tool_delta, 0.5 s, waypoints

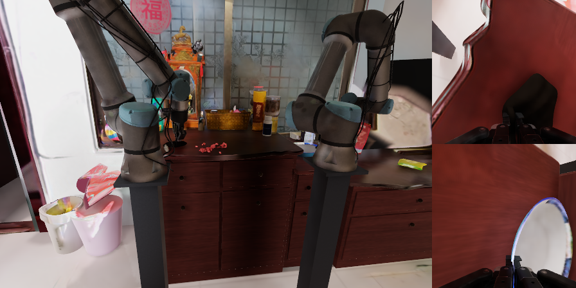R 596 399 1205, -67 74 -8, -74 -67 -9, 4. L -176 306 990, -11 97 20, -46 -23 86, 10. Camera 445, 0 30 95, 100 -1 0

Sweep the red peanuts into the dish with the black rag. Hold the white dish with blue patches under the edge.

R539512508501500500497 L513479496503487557491
